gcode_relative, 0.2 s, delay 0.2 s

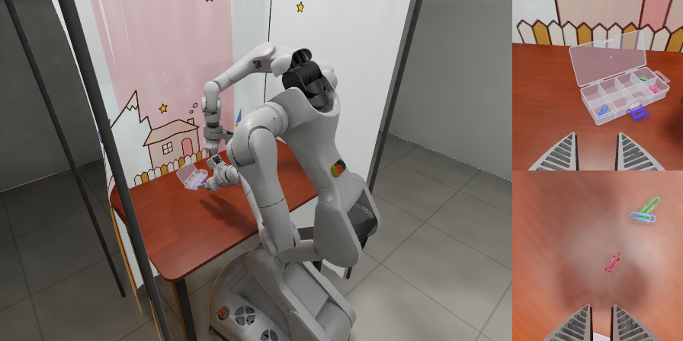R 491 -116 48, 3 3 -100, -64 77 0, 17. L 420 27 68, 78 -10 -62, -12 -99 0, 37. Base. Camera -452 791 923, 50 -66 -56, -80 -60 0

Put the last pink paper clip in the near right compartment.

T1 G91 G1 X-14.6 Y-4.9 Z-4.1 A-0.5 B0.0 C-12.7 S19.4
T2 G91 G1 X0.0 Y0.0 Z0.0 A0.0 B0.0 C0.0 S38.3
